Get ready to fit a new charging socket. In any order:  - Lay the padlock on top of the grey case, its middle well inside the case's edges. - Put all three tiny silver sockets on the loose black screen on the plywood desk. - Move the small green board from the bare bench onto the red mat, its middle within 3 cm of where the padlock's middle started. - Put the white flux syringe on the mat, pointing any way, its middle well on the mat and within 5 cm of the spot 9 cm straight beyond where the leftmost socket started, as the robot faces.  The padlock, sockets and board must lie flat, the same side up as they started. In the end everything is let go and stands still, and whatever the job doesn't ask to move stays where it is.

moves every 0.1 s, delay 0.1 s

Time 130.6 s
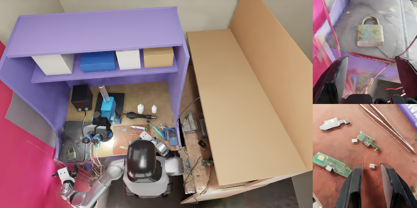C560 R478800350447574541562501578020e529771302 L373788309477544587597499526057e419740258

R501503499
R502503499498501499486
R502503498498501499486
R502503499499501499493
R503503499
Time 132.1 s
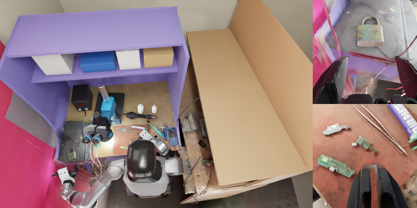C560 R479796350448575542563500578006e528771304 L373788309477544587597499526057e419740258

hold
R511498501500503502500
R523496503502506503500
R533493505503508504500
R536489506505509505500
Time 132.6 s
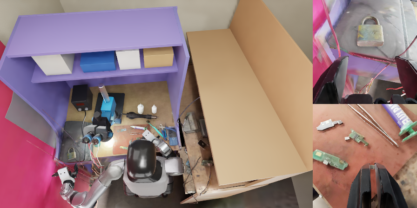C560 R484795350449574545567501575006e531771301 L373788309477544587597499526057e419740258

R532489506505508505500
R533489507505508504500
R535489508505508504500
R539490507505509504500
R540490506505510504500
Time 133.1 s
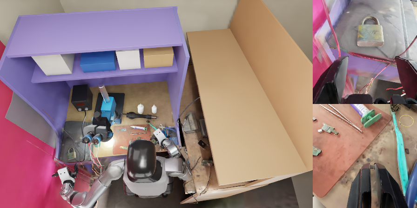C560 R500792353452568555576501565006e540769293 L373788309477544587597499526057e419740258

R541490506505510503500
R541491505505510503500
R542493502502509501500
R544496499500510500500
R544497498499510499500
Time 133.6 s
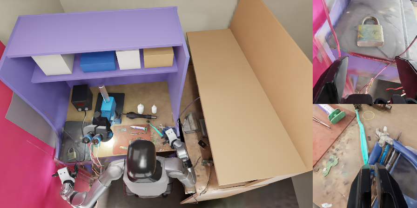C560 R517789355457563565584502554006e545766285 L373788309477544587597499526057e419740258

R544499497498510499500
R546499496497510498500
R545500495497510498500
R546501494497511498500
R546502493497511499500
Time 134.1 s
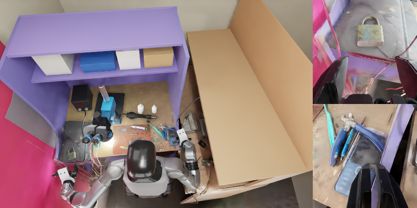C560 R535788354468566568591502542006e549762281 L373788309477544587597499526057e419740258

R546502493497510499500
R546503492497510498500
R547504491497510498500
R546505490497510498500
R547505490497510498500
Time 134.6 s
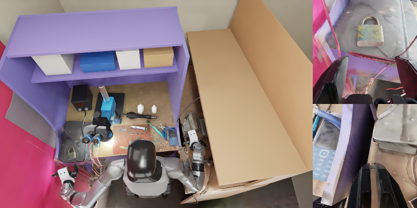C560 R552790351478569569596502529005e552759278 L373788309477544587597499526057e419740258

R547505490497510498500
R544504491497510498500
R532502493497507498500
R527504494498506498500
R525505494498506498500
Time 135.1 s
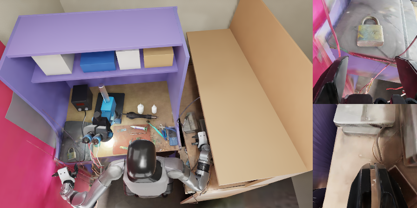C560 R567793349485572568598503518005e554757278 L373788309477544587597499526057e419740258

R525506494498506498500
R522504495499505498500
R520503496499504497500
R515503497499503497500
R511505497499503498500
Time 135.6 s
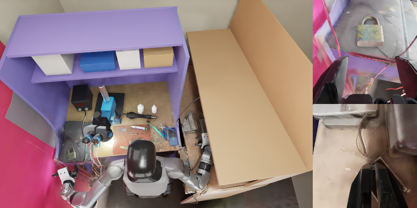C560 R573796348490574567599503512005e554757279 L373788309477544587597499526057e419740258

R508506497499503498500
R507507497499503498500
R508506497499503498500
R508504497499502498500
R507501497
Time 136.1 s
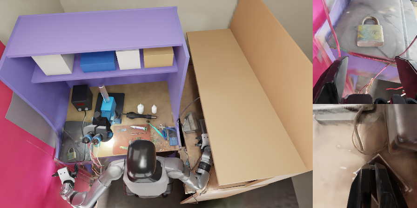C560 R574799348491574567599503510005e554758280 L373788309477544587597499526057e419740258

R506499498
R506498498
R506498498
R506498498
R506499498
R506498498
R506498498
R506498498
R506499498
R506498498
R506498498
R505498498
R505498498
R505498498500501499516
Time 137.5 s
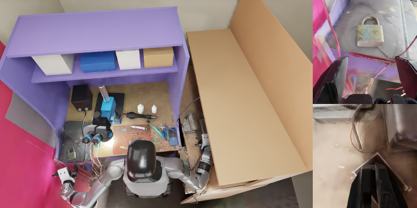C560 R574799348492575566600503510005e554758280 L373788309477544587597499526057e419740258

R505498498500501499516
R505498498500501499511
R506498498
R505498498
R504499498
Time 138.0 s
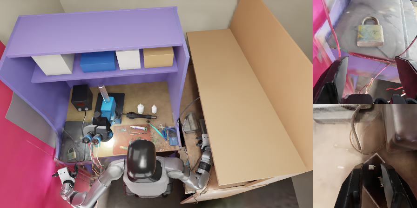C560 R574799348492574566600503509021e554758280 L373788309477544587597499526057e419740258

R504499498
R500488499501498499500
R496478500501495499500
R481477504503492500500
R468482507503490501500
R467488506503491501500
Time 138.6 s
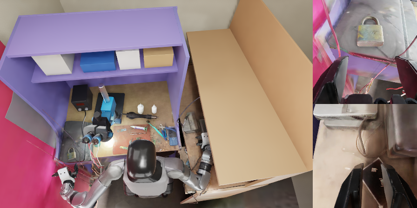C560 R571793348489573567599501516021e555756279 L373788309477544587597499526057e419740258

R465492506503491501500
R462495507503491501500
R459495507503490501500
R458496507502490501500
R457495508502489501500
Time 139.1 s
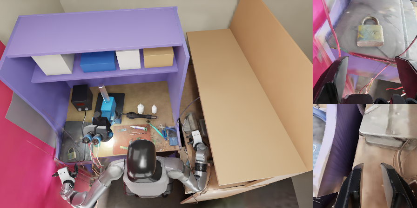C560 R555790351478570568596501530021e553758278 L373788309477544587597499526057e419740258

R458496507502489502500
R457498506501489501500
R456500505501490501500
R456500504500489501500
R457502503499489501500
